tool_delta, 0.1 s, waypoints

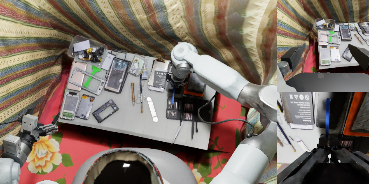R 148 1302 327, -2 99 -13, 99 1 -12, 6. L -355 1122 195, 23 59 78, 96 -1 -28, 92. Camera 1369, -1 97 23, 100 1 0

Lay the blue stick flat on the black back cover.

R535517507501501511494
